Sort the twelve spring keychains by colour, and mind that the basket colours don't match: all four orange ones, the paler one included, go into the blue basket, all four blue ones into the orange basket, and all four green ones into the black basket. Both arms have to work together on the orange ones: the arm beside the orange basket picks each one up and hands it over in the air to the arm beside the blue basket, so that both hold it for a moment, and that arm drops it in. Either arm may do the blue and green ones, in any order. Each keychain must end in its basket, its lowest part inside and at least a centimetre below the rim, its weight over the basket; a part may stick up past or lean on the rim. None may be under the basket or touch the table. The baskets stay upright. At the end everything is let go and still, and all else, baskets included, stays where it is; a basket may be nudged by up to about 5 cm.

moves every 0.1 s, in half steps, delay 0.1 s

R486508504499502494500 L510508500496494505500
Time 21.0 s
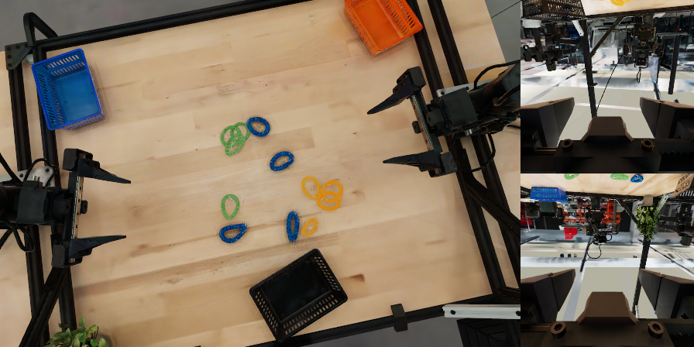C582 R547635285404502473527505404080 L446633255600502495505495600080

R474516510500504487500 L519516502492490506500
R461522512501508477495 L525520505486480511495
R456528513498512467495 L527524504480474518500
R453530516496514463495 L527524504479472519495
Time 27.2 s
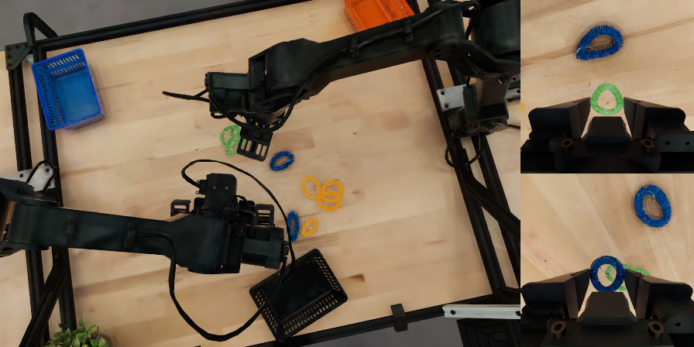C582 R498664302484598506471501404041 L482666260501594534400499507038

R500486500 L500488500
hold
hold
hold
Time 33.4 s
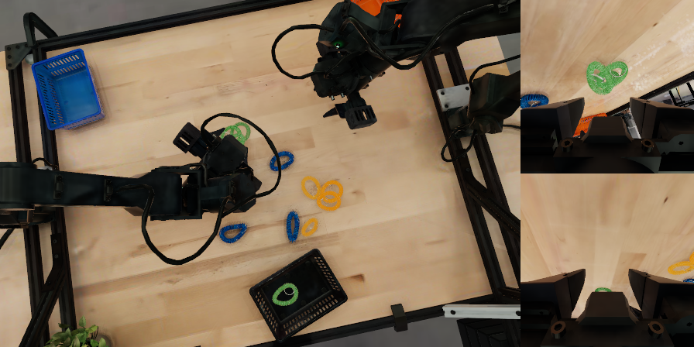C582 R528664309456589484533499406053 L485670294532562572426469559054

R458508440496494515500
R459508443497494513500
R459506443494494513500
R460506444494496513500
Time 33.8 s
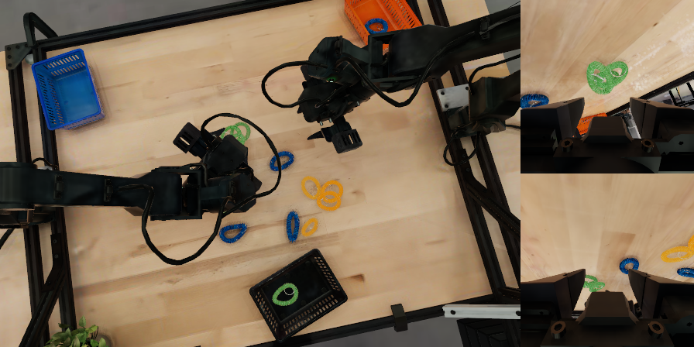C582 R519666297449583480536500407053 L485670294532562572426469560054

R465506451496496512500
R476506463499496507500
R480504474499498507500
R481504476498498506500
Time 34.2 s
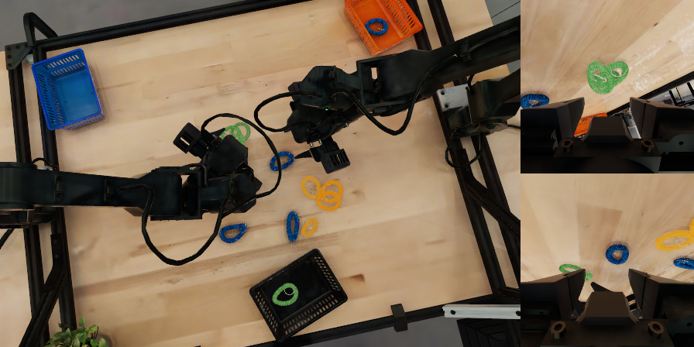C582 R514667289444580478539502408053 L485670294532562572426469560054

R482504478498498506500
R487504481
R490504487499498504500
R493504489
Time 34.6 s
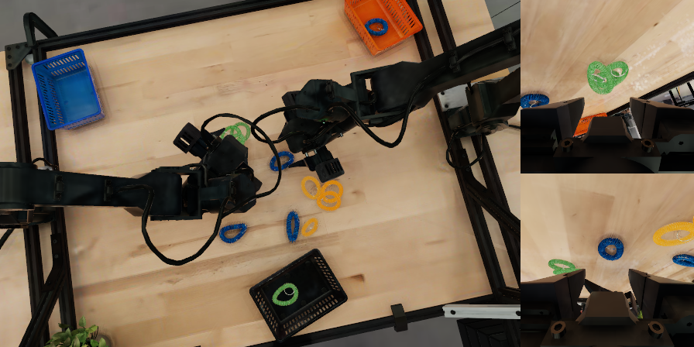C582 R511668285441577476540502408053 L485670294532562572426469560054

R494506492
R495506493
R495504493
R494504492
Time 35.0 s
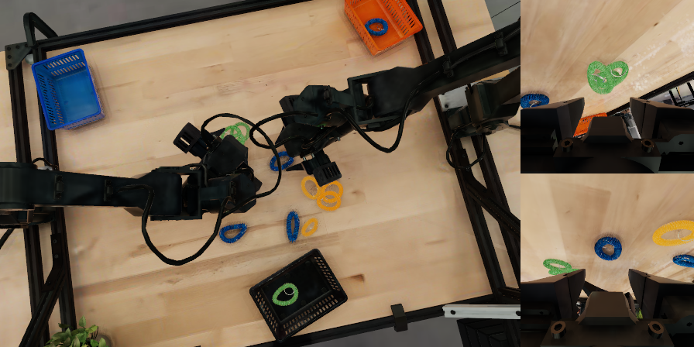C582 R510669284441577476540502408053 L485670294532562572426469560054

R495506491
R497502495
hold
hold
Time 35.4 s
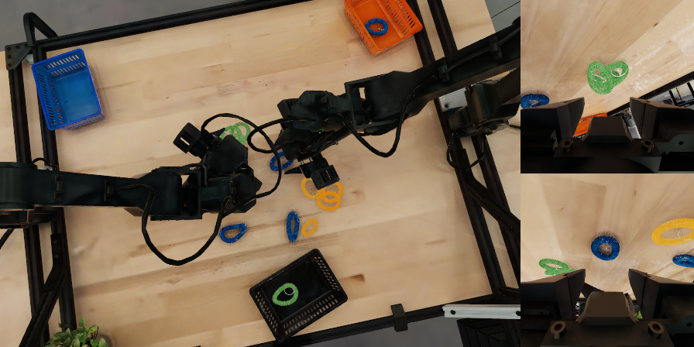C582 R509670283441577476540502409053 L485670294532562572426469560054

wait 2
R500520500 L501518498
R498538499 L501534498500500497500
R500540500 L501536498
R500532500 L500530500
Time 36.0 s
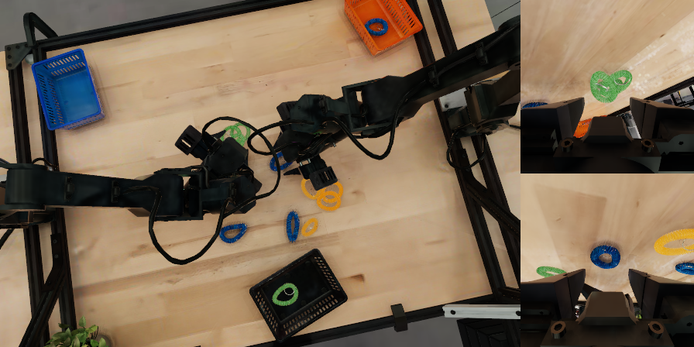C582 R509675283441577476540502408053 L485675293532562572425470559054

R500520500 L502520501
R502512501 L499514502
R500506500500500500460 L500504500500500500460
R502504501500500500460 L500504500500500500460
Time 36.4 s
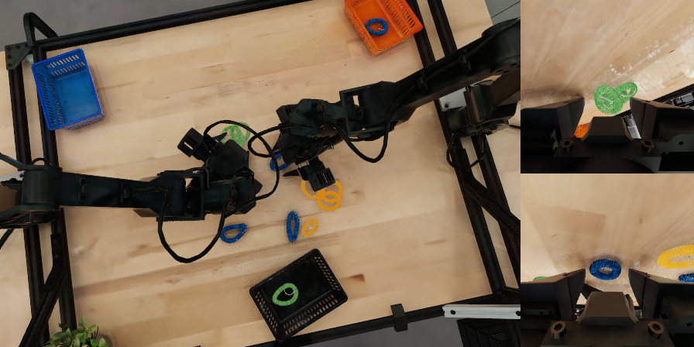C582 R509678283441577475540502409042 L485677293533562572425470559043

R502502501500500500460 L499504502500500500460
R502502501500500500464 L500502500500500500467
R503490500498500499464 L498490499500500500467
R503480500500500500464 L498478499500500500467
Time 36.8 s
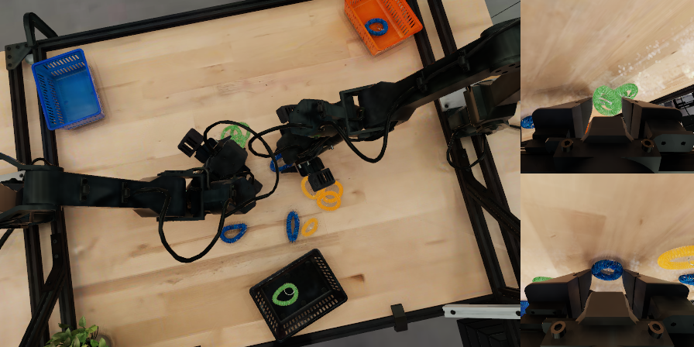C582 R509678283441577475540502409036 L485677293532562572425470559033

R502460501 L498460499
R500444500 L500446500
R502436501 L499436502
R503434500 L499434502
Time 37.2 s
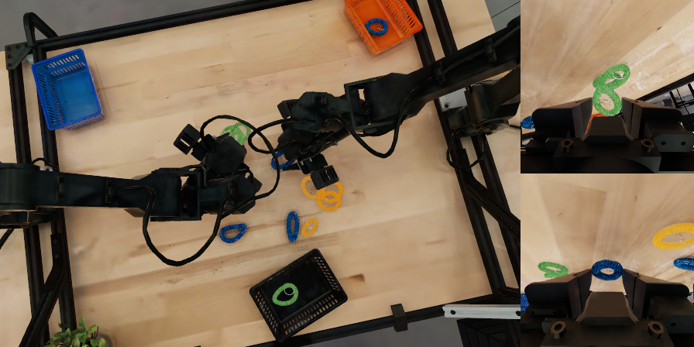C582 R509668283441577475540502408036 L485667293533562572425470560033

R502460501 L499460502
R500486500 L500486500
hold
hold
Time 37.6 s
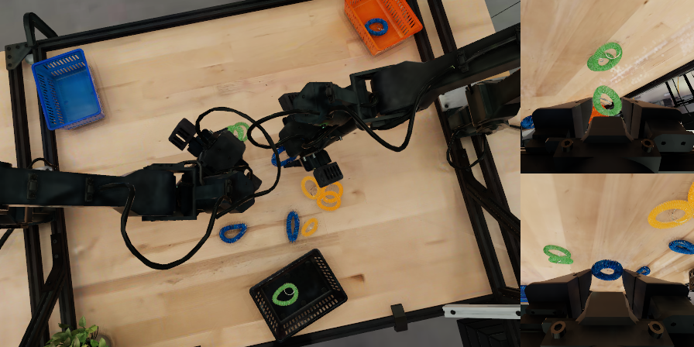C582 R509663283441577475540502408036 L485662293533562572425470559033

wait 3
R510500513500502497490 L505498484499500502490
R518498528500504497490 L510498469497502503490
R531498544499512492490 L518496450494506501490
R539496550497518487490 L521496440490508500490
R543498555497520485490 L523496434489510501490
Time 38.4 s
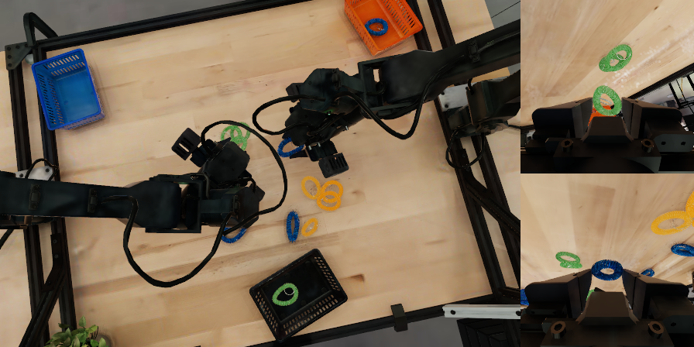C582 R515662290443580479534499406036 L488662285534565568427472563033

R543498555497520485490 L523496434489510501490
R541498554499520486490 L523496434489510501490
R542498553499520486490 L522496435489508501490
R542496553497522485490 L525494435489508501490
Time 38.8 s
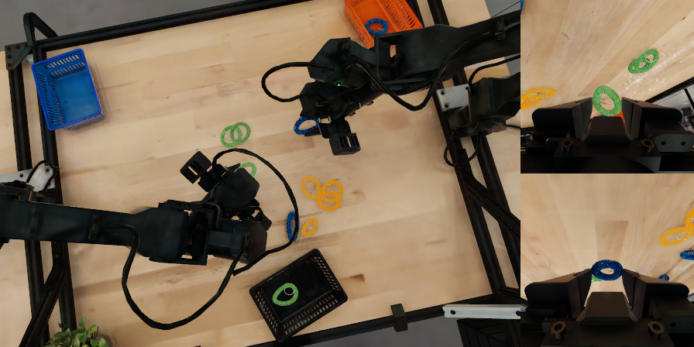C582 R523661301449585486520495402036 L492662271537570561432476569033

R543498555498522483490 L525496435490508502490
R543496555497520485490 L522498435490510502490
R541496554499520486490 L522496435489510501490
R541496554499520486490 L522496435489510501490
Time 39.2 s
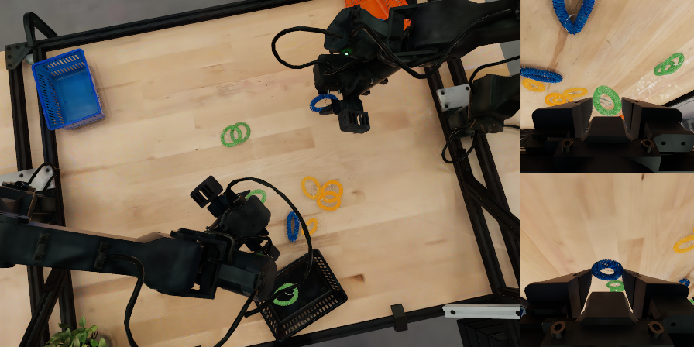C582 R532660312457590491504492400036 L497661258540575553437480575033

R541496554499520486490 L523496434489508501490
R543496555499522486490 L523496434490508502490
R542496553499522486490 L523494434489510501490
R541494554499520486490 L522494435489510501490
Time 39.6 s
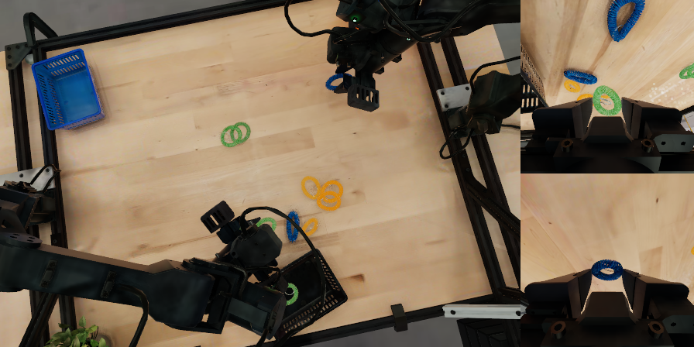C582 R540659322465594496488491401036 L501661245542579545442485580033

R541496554497520485490 L520496434489510501490
R543496555498520483490 L523496434489508501490
R542496553500520484490 L523498434490510502490
R543494555499522486490 L520500434489510504490
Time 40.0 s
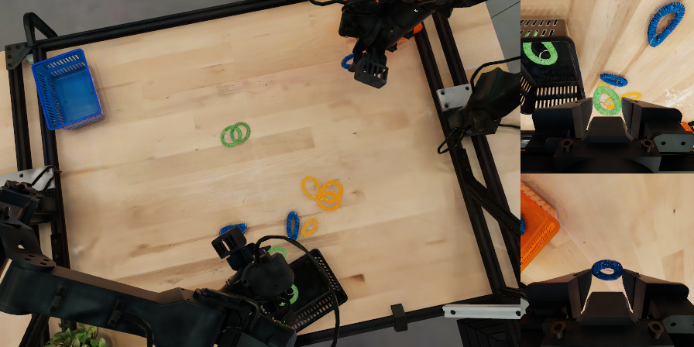C582 R548658333475597499474492404036 L506660231543582536447490585033

R541494554499522486490 L522502435489510501490
R542496553497520485490 L523510436489510501490
R541496551497520485490 L522522438489510501490
R542498553499522486490 L517536454490508502490
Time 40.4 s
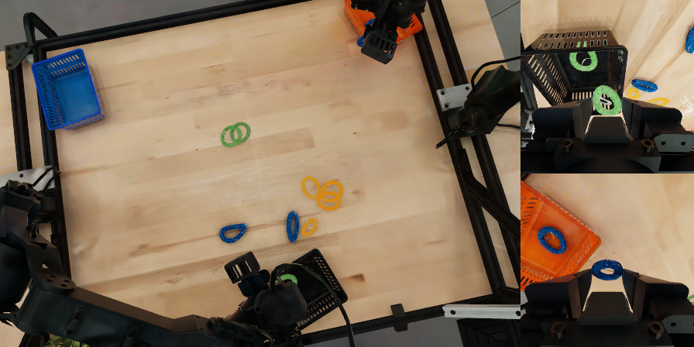C582 R557657344485599501459494409036 L510663219544586527454496588033

R541502554499522486490 L512544466492508501490
R539518550499520486490 L509540479494504501490
R537532546497522485490 L504534488
R526542534499520486490 L502518494498500499514
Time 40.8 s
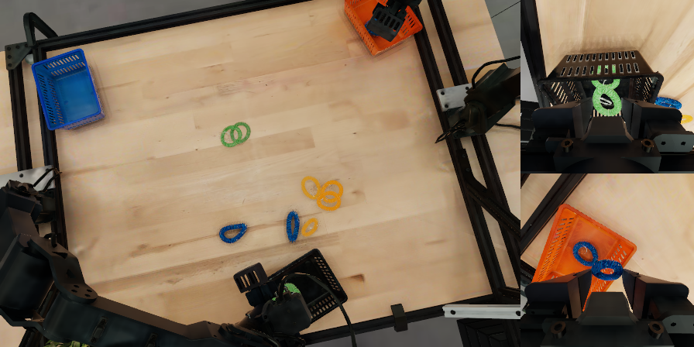C582 R564660354495600501446498416036 L511671214544587522456499590033

R520548526499516489490 L500510497500500500513
R510542516498510493490 L501500498500500500511
R506534508 L500494500
R503520503501500498514 L497478503
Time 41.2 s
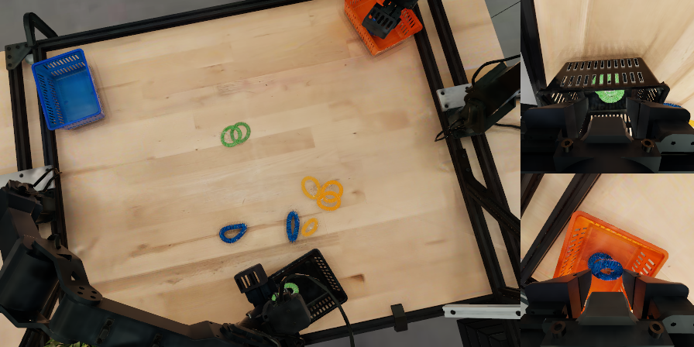C582 R567668357501600500439500421036 L511672214544587522456499590045

R502512501501500498513 L495466503
R499504502500500500511 L487450513502502494500
R500496500 L479444522503502490500
R498480496 L465460536504500488500
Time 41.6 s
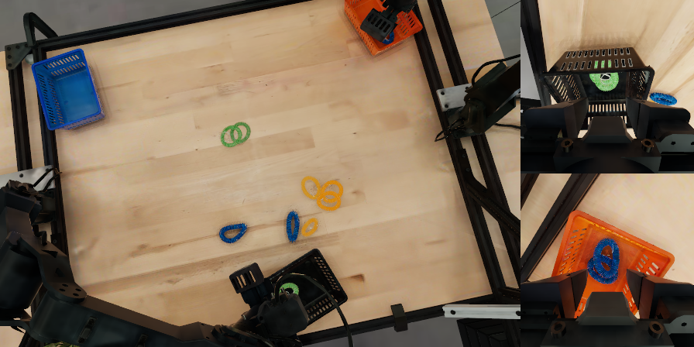C582 R567669357501600500439501421048 L509664216547585523457499590045

R498466490 L459474544506500489500
R489456473500504500500 L452490549505500491507
R483454460 L452494549505500491507
R478470448500504500500 L452496549504500488507
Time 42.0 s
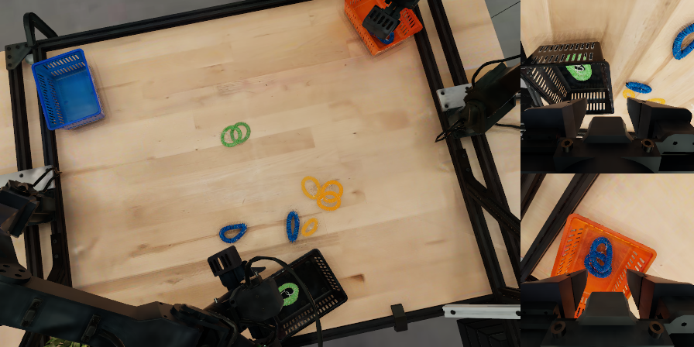C582 R565661353501600500438501421048 L500660226553581525457500590051

R474488440499504502500 L454496547506502489500
R469496436499506502500 L452494549506500489500
R469500436497506500500 L452492549506500489500
R471502435498504499506 L452494549504500488505
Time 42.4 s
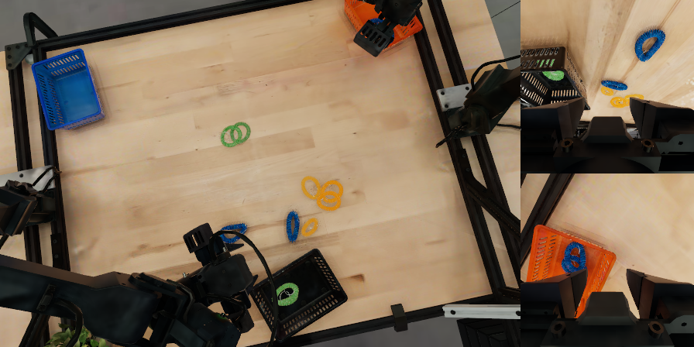C582 R559659341501600500436501423048 L490658235559576528457500590054

R471502435500504500506 L454494547504502488505
R471504435499506502505 L452494549505502491505
R472506436 L452494549505500491500
R471508438499506502500 L452494549506500489500
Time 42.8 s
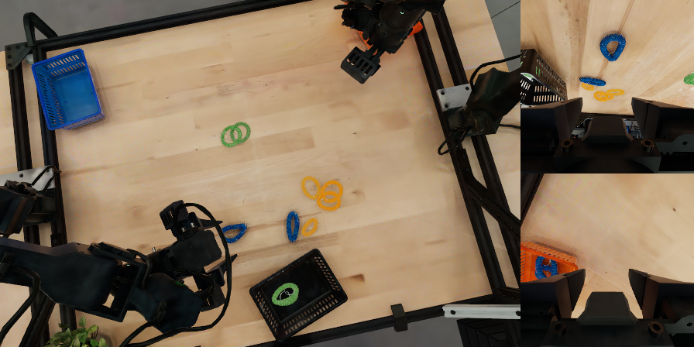C582 R553660328501600500434501425054 L481657245564571530458500591060

R471508435 L452494546506500489500
R471508435500504500500 L452492549506500489506
R472508436498506499500 L451494550506500489506
R471508438498506499500 L452494549506500489506
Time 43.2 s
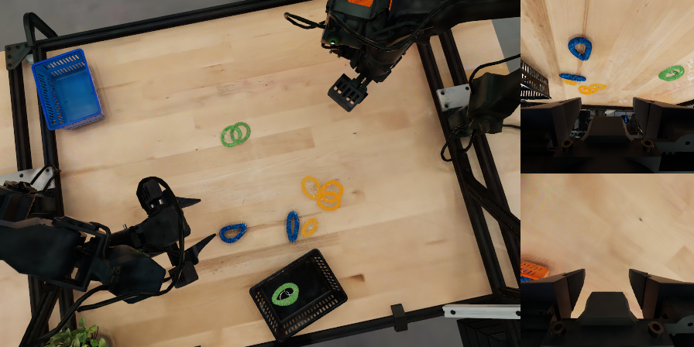C582 R548662315501600500431501427054 L471655255569565532458499591065

R469508436499506502500 L454494547505502491500
R469508436499504502505 L452492549504502488500
R471510435497504500505 L452494549504502488500
R469508436500504500505 L452494549506500489500
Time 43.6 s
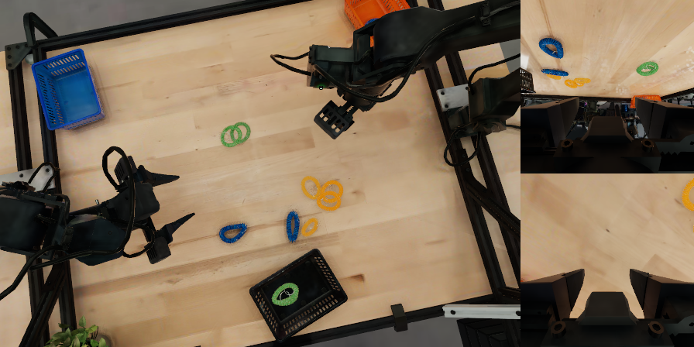C582 R542664303501600500429501429059 L462654265574558533459500591068

R471508438500506500500 L452494549505500491500
R471508435 L451494548506500489500
R472506436497504500500 L451492548506502489500
R471506435497504500500 L451494548506502489500
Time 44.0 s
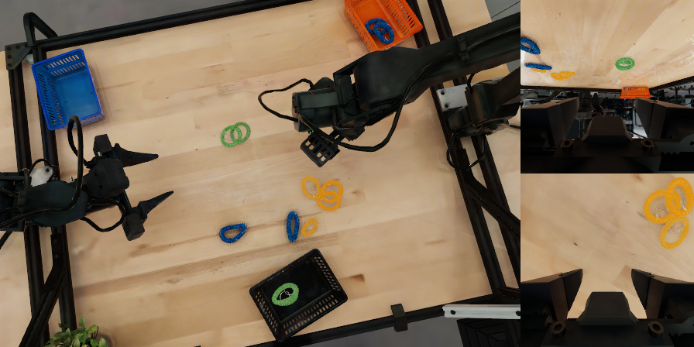C582 R536665290500600500427501431061 L452652275578551536458500591068

R471508438500506500500 L454492547506502489500
R470506439500506500500 L460494540505500494500
R475506446 L469494532
R483506460 L479496519
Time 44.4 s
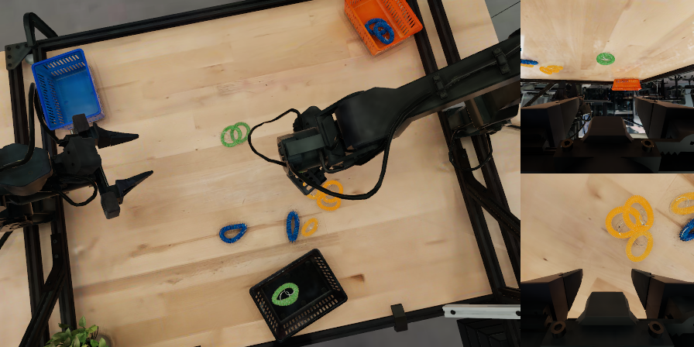C582 R530667278500600500425500434061 L444651283580547537459499591068

R485504467500504500500 L490498510
R487506471
R489504476
R492504481
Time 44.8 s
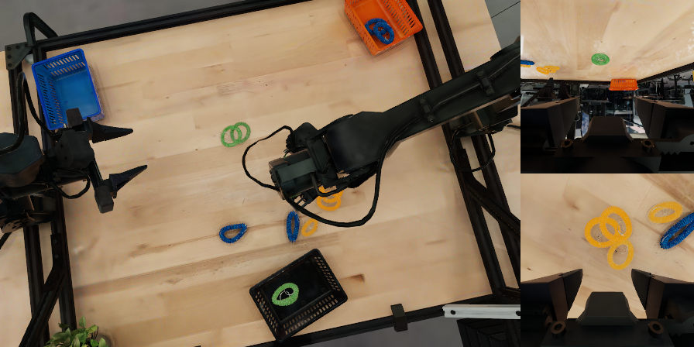C582 R528668272501600500424501435061 L443651284580547536459500591068

R493504487
R493504489
R495504491
R495504491500502500500
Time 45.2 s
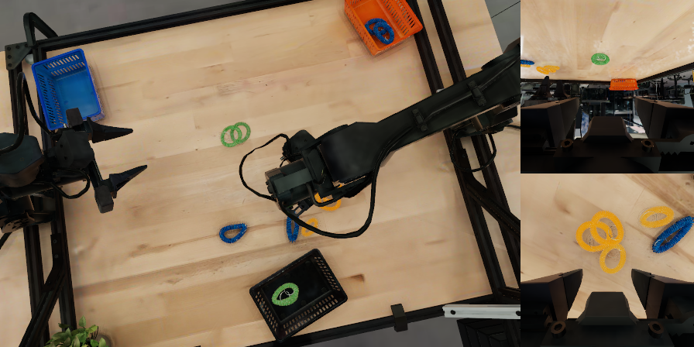C582 R526668270500600500424500435061 L443651284580547536459500591068

R498504490
R495504491
R495504491
R497502495
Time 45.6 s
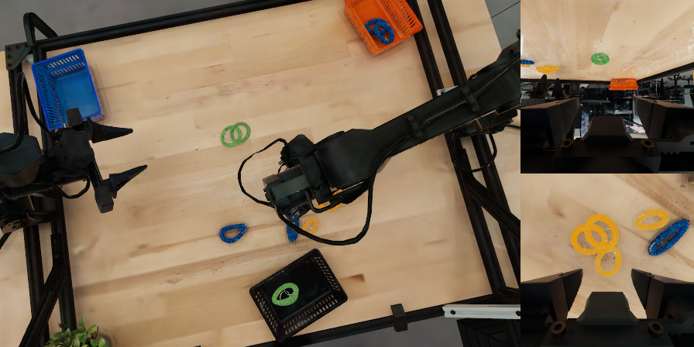C582 R525669268501600500424501435061 L443651284581547536459500591068

hold
hold
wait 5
R500520500
R500538500
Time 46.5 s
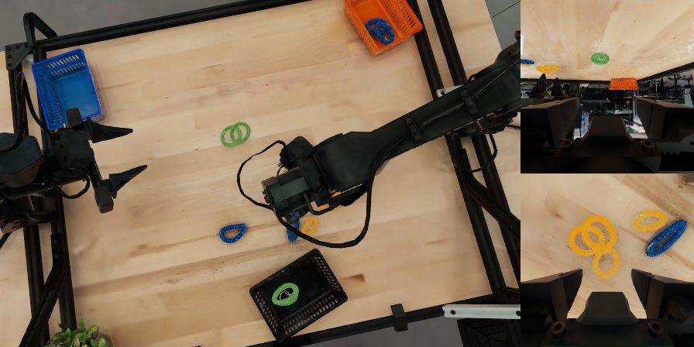C582 R525670268501600500424501435061 L443651284581547536459500591068

R500540503
R499532502
R500520500
R500514500
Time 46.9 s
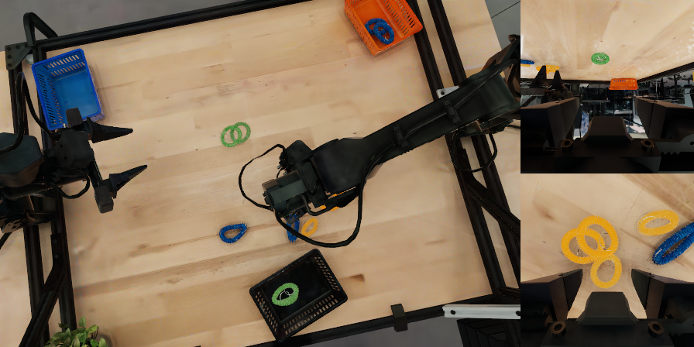C582 R525677268501600500424501435061 L443651284581547536459500591068

R500504500499502502460
R500502500500502500460
R499500502500500500460
R499500502500500500460
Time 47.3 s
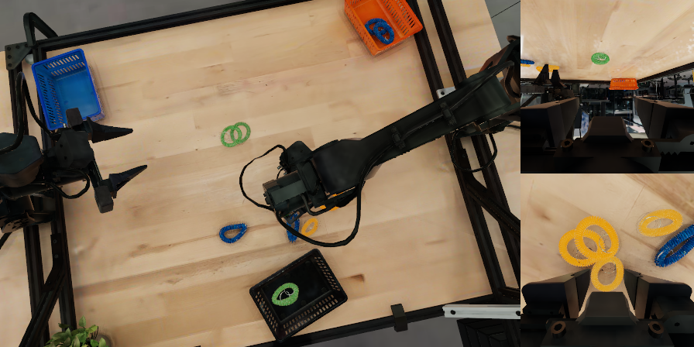C582 R525678268500600500423501436040 L443651284581547536459500591068

R502490501500500500460
R501478498500500500460
R500458500
R502446501
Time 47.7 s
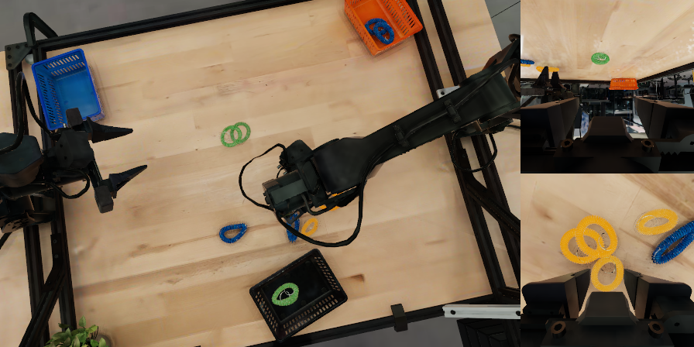C582 R525674268500600500423500436040 L443651284581547536459500591068

R502436501
R500432503
R500458503
R500486500
